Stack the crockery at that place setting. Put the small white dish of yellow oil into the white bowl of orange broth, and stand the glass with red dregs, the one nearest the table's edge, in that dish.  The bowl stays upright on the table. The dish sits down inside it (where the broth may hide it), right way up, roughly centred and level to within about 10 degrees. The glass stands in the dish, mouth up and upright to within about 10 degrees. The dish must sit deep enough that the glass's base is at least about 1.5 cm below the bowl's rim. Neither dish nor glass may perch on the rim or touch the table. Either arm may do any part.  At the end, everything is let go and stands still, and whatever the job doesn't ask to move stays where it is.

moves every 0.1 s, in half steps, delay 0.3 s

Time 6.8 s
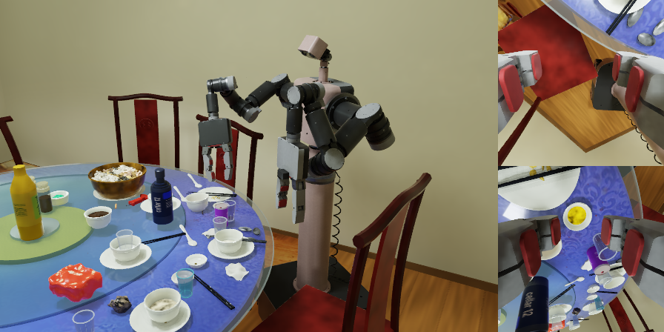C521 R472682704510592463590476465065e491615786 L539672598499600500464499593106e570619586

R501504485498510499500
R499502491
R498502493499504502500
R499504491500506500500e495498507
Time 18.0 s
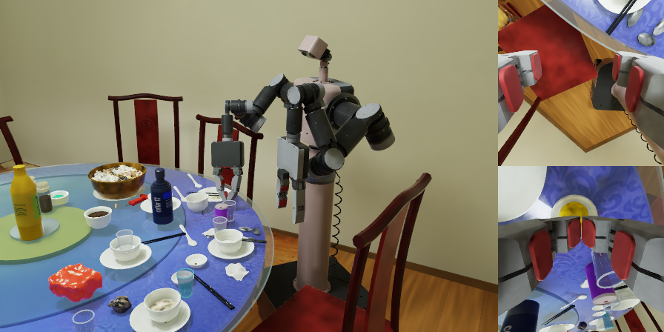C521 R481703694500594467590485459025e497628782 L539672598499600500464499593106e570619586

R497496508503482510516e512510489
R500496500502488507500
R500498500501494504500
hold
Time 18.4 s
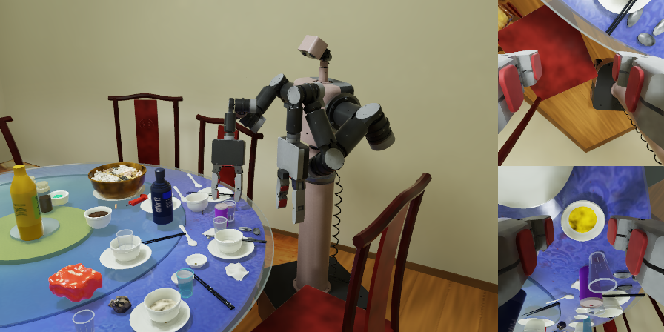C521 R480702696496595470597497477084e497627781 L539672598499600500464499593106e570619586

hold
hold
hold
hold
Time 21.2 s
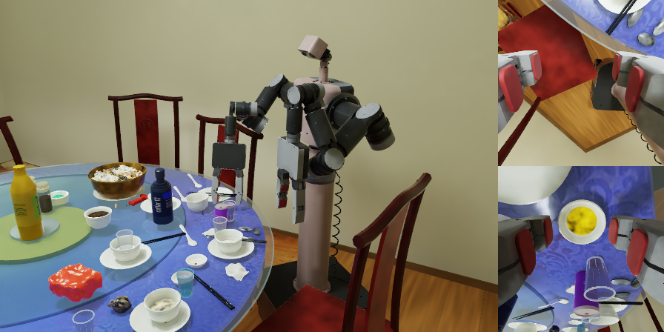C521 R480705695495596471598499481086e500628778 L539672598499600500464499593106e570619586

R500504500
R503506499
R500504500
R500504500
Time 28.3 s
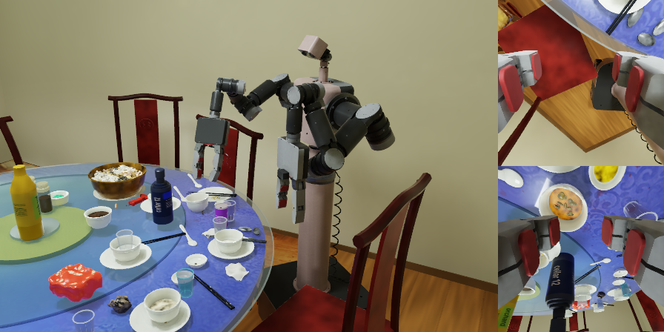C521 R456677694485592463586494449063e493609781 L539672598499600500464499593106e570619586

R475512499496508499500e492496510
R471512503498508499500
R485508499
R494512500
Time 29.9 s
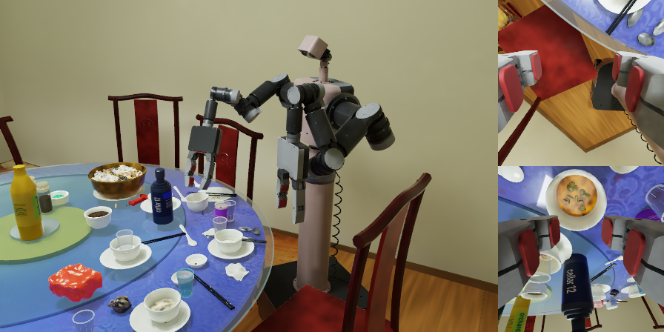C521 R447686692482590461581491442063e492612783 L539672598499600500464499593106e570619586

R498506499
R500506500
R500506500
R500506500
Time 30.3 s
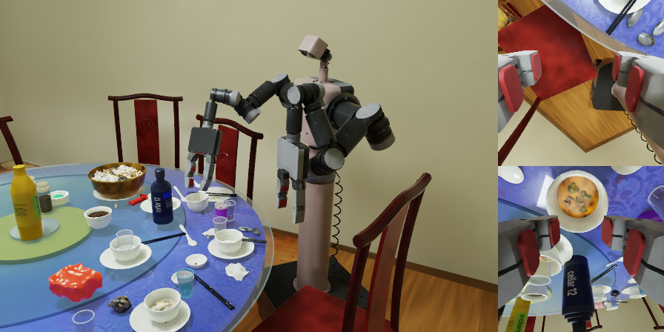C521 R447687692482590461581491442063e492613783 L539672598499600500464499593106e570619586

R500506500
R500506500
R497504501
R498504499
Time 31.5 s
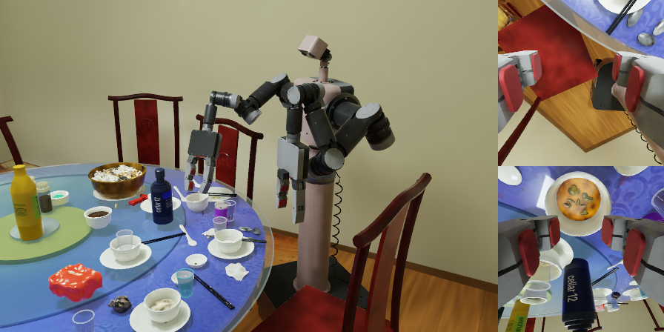C521 R447690692482590461581491442063e492615783 L539672598499600500464499593106e570619586

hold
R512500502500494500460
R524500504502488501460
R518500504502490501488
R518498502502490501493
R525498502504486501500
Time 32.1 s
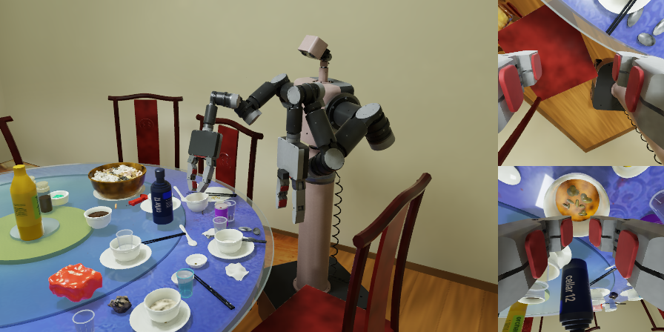C521 R448690692483590461583491445022e492616784 L539672598499600500464499593106e570619586

R527498503504486501500
R527498503504486501500
R518498502502488501500
R518498502502488501500
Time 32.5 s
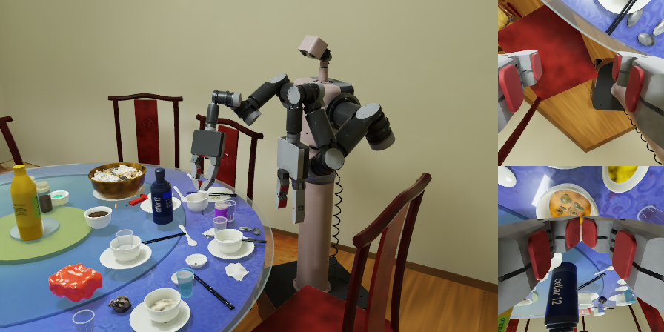C521 R453690693486591461588493453012e492616784 L539672598499600500464499593106e570619586

R525498502502486501500e505510498
R527498503502486501500e506512496
R528500504504486501500
R523498502504488501500
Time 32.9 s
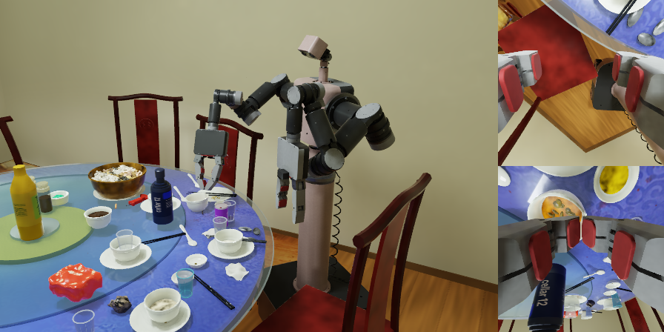C521 R458690694489592462592495462013e492616784 L539672598499600500464499593106e570619586

R523498502502488501500
R527498503502486501500
R527498503502484501500
R527500503504486501500
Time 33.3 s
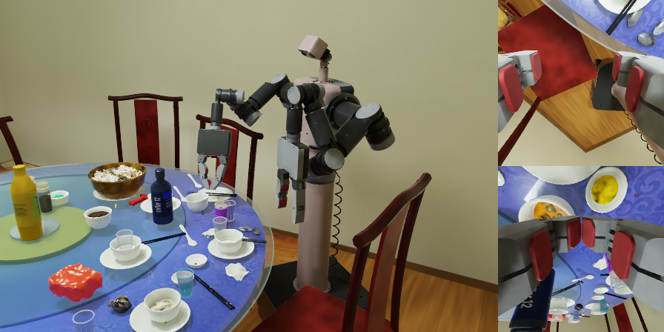C521 R463690695492593463596496471013e492618784 L539672598499600500464499593106e570619586

R523498502504488501500
R521504501502488501500
R521512501502486501500
R523514502504486501500
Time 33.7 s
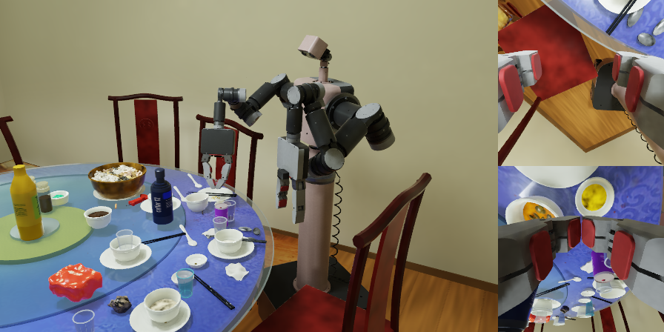C521 R469690696496593465598497481013e492618784 L539672598499600500464499593106e570619586

R518510502502490501500
R510514501500494500500
R503520499502496501500
R503520499e509518493
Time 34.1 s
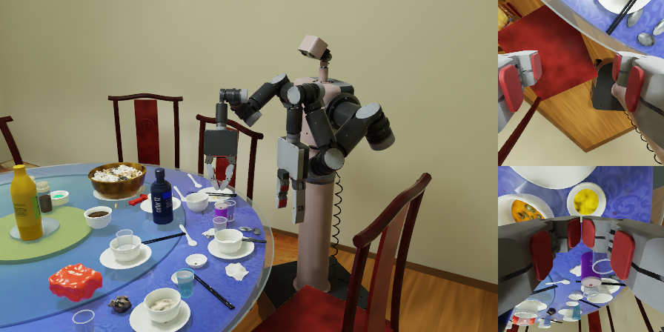C521 R473691696498594466600498491013e493618783 L539672598499600500464499593106e570619586

R502518501500498500500e510520495
R504516499
R502514501500498500500
R503512499
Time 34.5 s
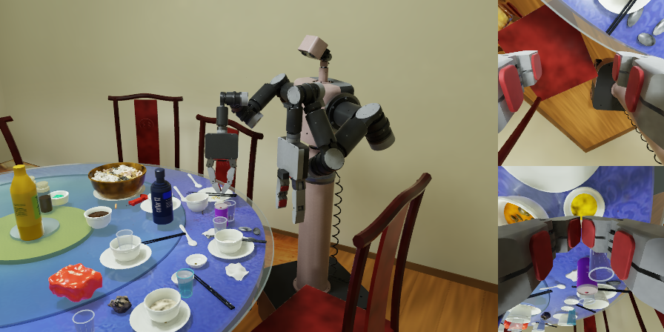C521 R474695696499594467600499494013e494620783 L539672598499600500464499593106e570619586

R503512499500498500500
R500512500
R500508500502498501500
R500508500
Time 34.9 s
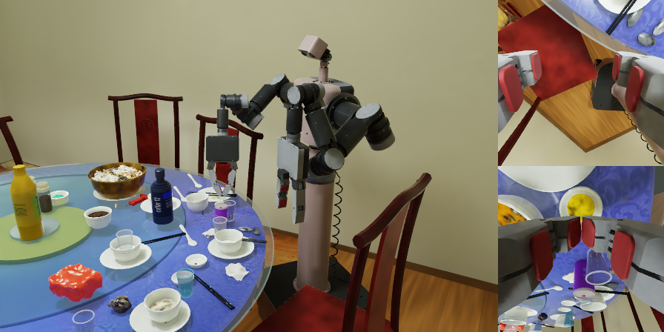C521 R475698696500594466600499495013e495623783 L539672598499600500464499593106e570619586

R503508499
R501506498
R500506500
R500506500
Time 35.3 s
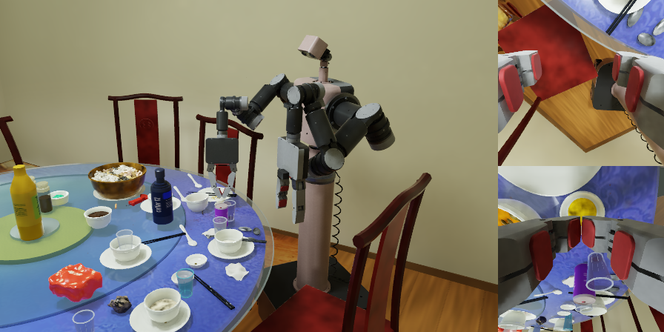C521 R475700697500595468600499496013e495623783 L539672598499600500464499593106e570619586

R500506500
R501504498
R501504498500498500500
R500504500
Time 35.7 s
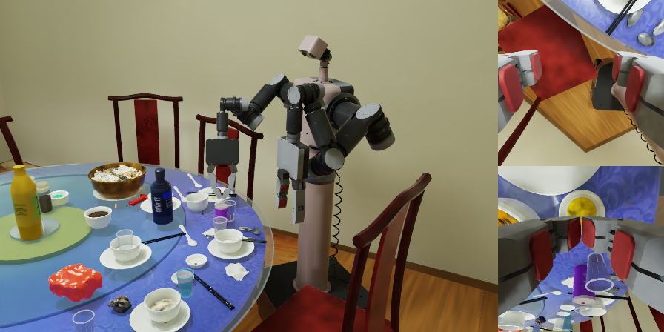C521 R475701696500595467600499496013e495624783 L539672598499600500464499593106e570619586

R500504500e508512496
R500504500e508512496
R503504499
R502506501
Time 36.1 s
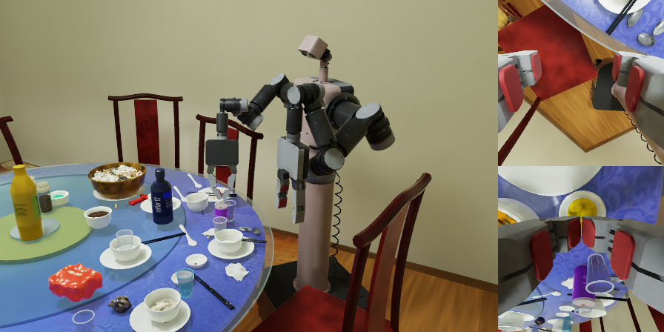C521 R475702696500595468600499497013e495624783 L539672598499600500464499593106e570619586

R500506500
R501504498
hold
hold
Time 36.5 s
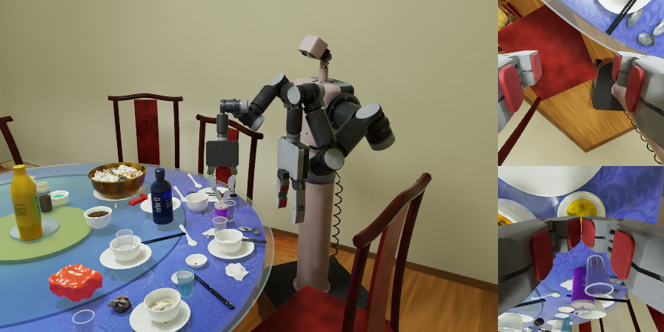C521 R475703696500595468600499497013e496626782 L539672598499600500464499593106e570619586

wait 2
R500502500
R500504500
R500506500
R500506500
R500504500500498500500
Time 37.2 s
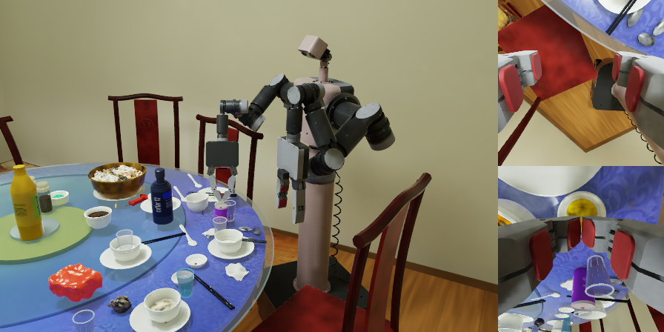C521 R475704696500595467600499497013e496626782 L539672598499600500464499593106e570619586

R500504500
R500506500
R500506500
hold
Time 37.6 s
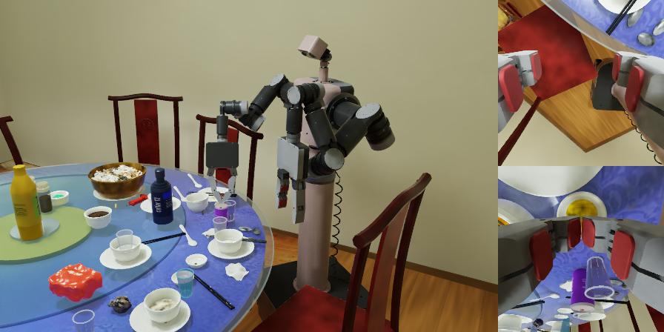C521 R475705696500595467600499498013e497627782 L539672598499600500464499593106e570619586

R500502500
R500504500
R500506500
R500506500
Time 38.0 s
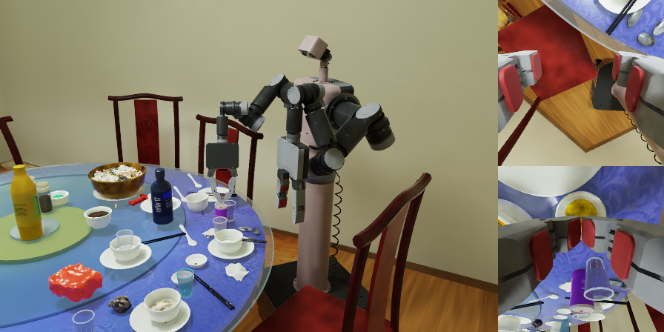C521 R475706695500595467600499498013e497627782 L539672598499600500464499593106e570619586

R500504500
R500504500
R500506500
R501506498
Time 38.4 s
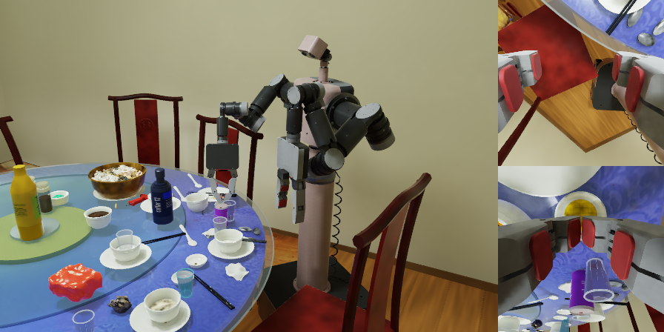C521 R475707695500594467600499498013e497627782 L539672598499600500464499593106e570619586

hold
R502504501
R500504500
R500506500
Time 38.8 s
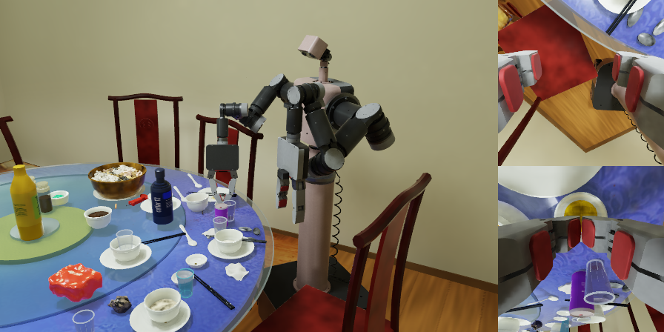C521 R475708695500595467600499498013e497628782 L539672598499600500464499593106e570619586

R500504500
R500504500500498500500
R501504498
R500506500
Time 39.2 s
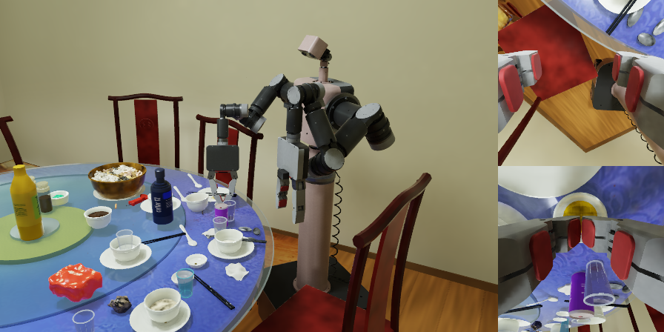C521 R476708695500595467600499498013e497628782 L539672598499600500464499593106e570619586

R500506500
R500506500
R500504500
R500504500
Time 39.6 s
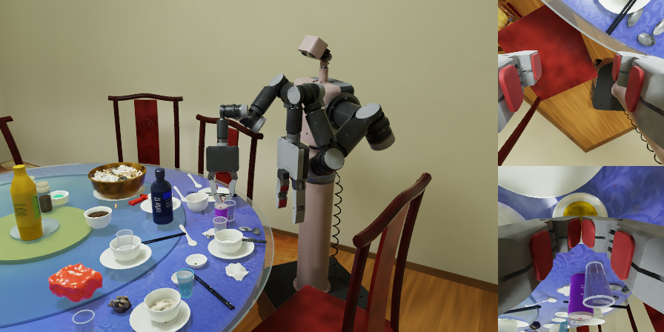C521 R476709695501594467600499499013e497628782 L539672598499600500464499593106e570619586

R501504498
R500506500
R499506502
R500500500
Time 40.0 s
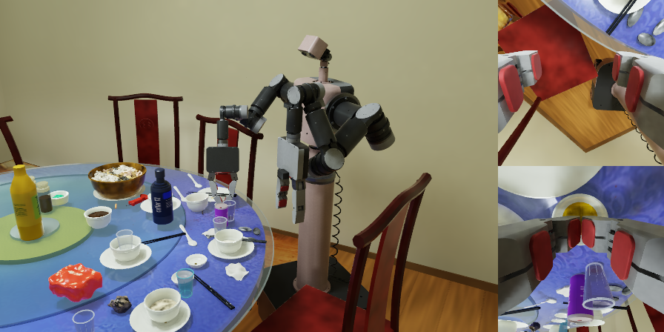C521 R476710695501594467600499499013e497629782 L539672598499600500464499593106e570619586

R500500500
R500500500
hold
R505500498
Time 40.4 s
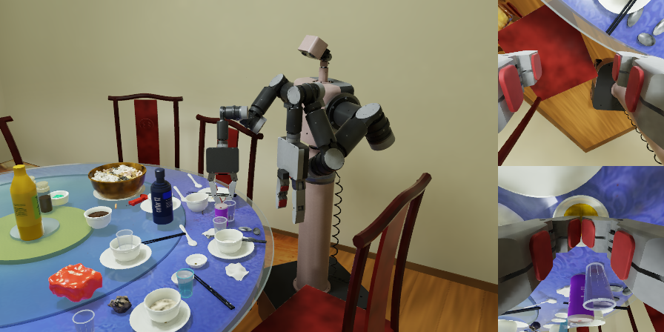C521 R476710694500594467600499499013e497629782 L539672598499600500464499593106e570619586

R513500494
R520498490
R523500489
R515500495
R510500497
R510500495
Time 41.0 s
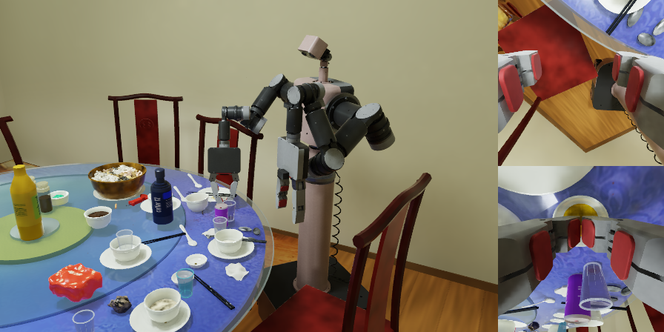C521 R478710694500594467600500499013e498630782 L539672598499600500464499593106e570619586

R508488496e510504491
R503476499e505496491
R502472501
R499470508
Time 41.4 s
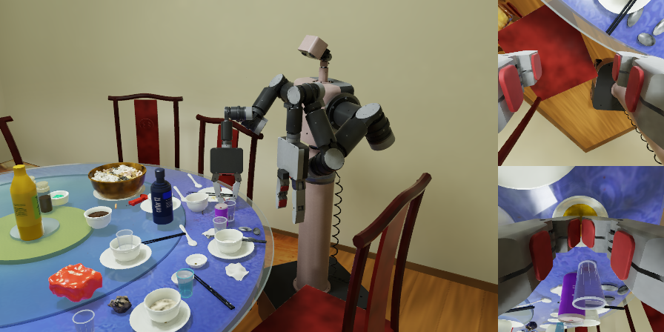C521 R480710693500595467600500499013e499630781 L539672598499600500464499593106e570619586

R498476512500500500540
R497482514500500500540
R498486518500502500540
R498486518500502500533
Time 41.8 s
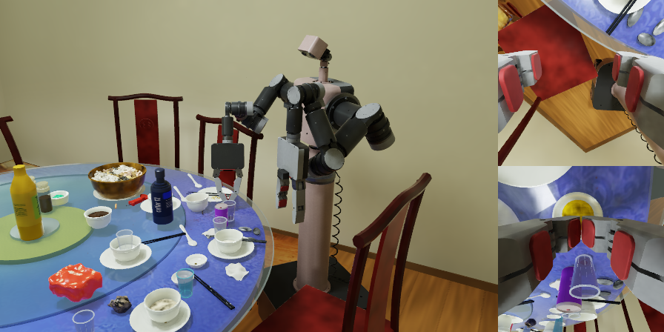C521 R481705694501595468600499500026e499629780 L539672598499600500464499593106e570619586

R497492509500500500515
hold
hold
hold
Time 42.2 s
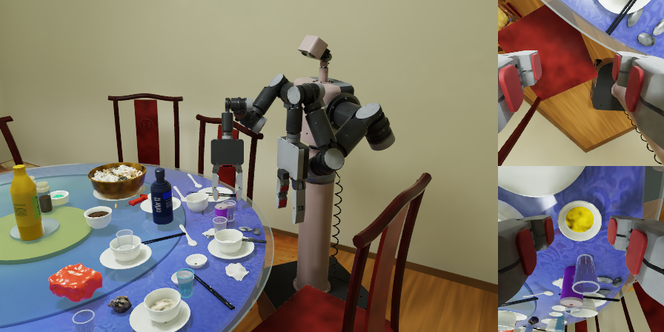C521 R481702697500595468600499499084e498629782 L539672598499600500464499593106e570619586

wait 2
R501500498
R499502496
R499504496
R499502497
R499502497
R499504496
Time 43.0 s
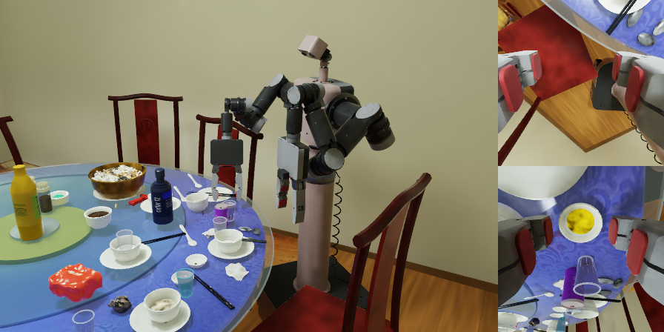C521 R480702698500595468600499498086e498629782 L539672598499600500464499593106e570619586

R499504496
hold
R501502498
R499502496
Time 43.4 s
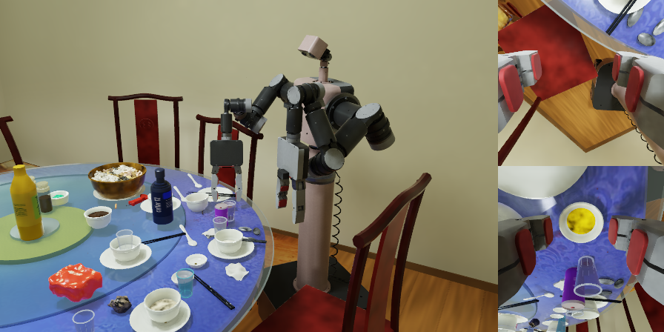C521 R480703697501595468600499498086e498629782 L539672598499600500464499593106e570619586

R499504496
R501504498
R501504498
R499504497
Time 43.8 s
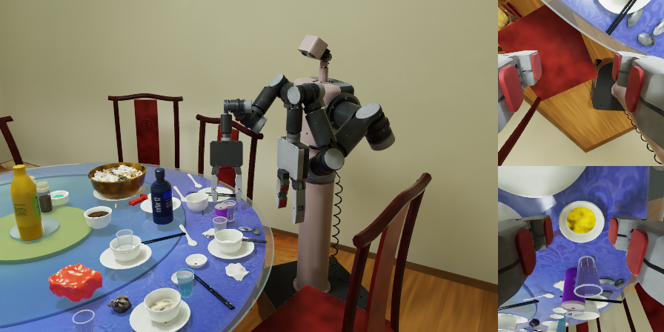C521 R480704696501595468600499498086e498629782 L539672598499600500464499593106e570619586

R499504497
R501502498
R501504498
R501506498
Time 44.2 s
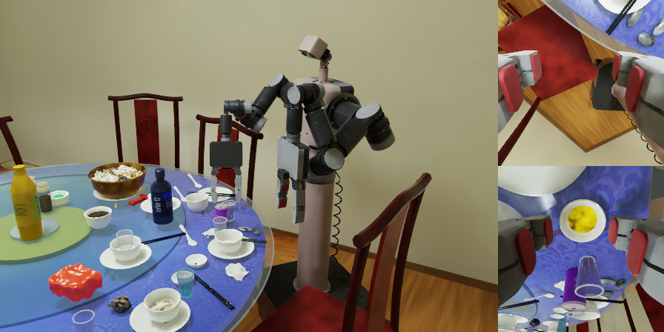C521 R480704696500595468600499498086e498629781 L539672598499600500464499593106e570619586

R501504498
R501504498
R500506500
R500506500
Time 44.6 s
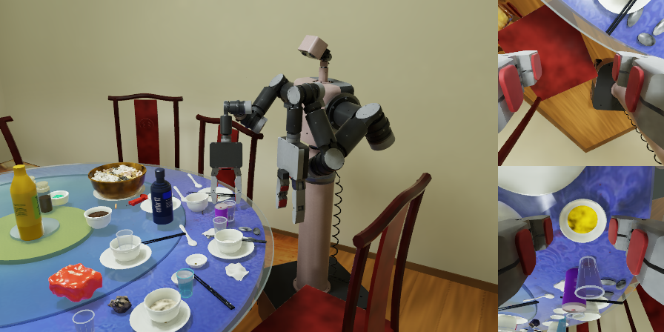C521 R480705695500595468600499498086e498629781 L539672598499600500464499593106e570619586

R499504497
R501502498
R500504500
R500504500
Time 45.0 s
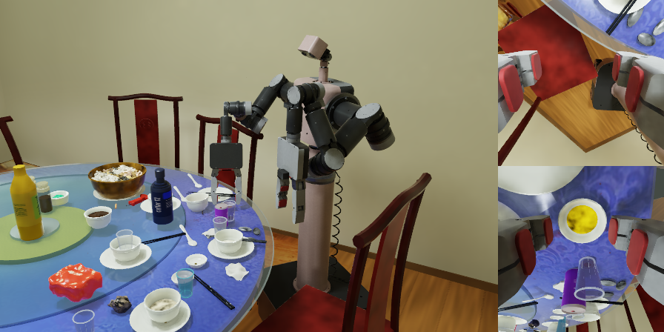C521 R480706695500595468600499498086e499630781 L539672598499600500464499593106e570619586

R500506500
R501504498
R501504498
R500506500
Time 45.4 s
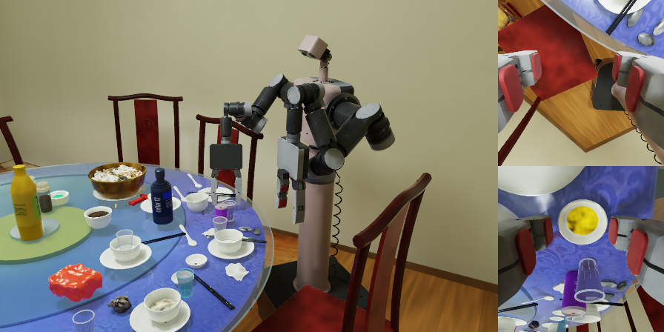C521 R480707695500595468600499498086e499630781 L539672598499600500464499593106e570619586

R500504500
R500504500
R500504500
R501504498
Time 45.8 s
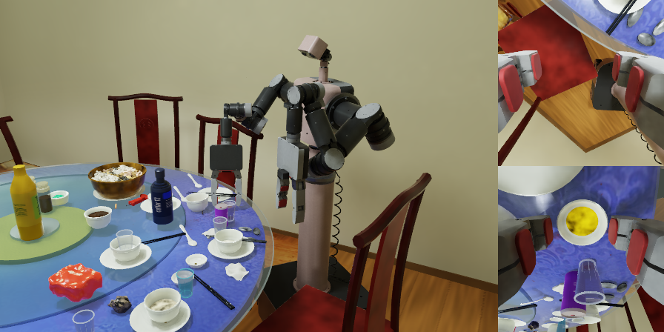C521 R480708695501595468600499498086e499630781 L539672598499600500464499593106e570619586

R500504500
R500506500
R501506498
R503504499
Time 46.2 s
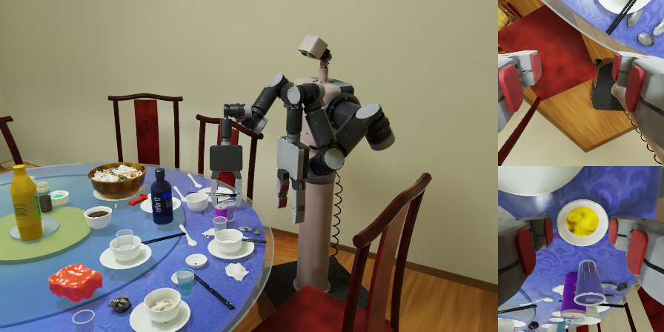C521 R480708695501595468600499498086e499631781 L539672598499600500464499593106e570619586

R500504500
R500504500
R500504500
R500504500
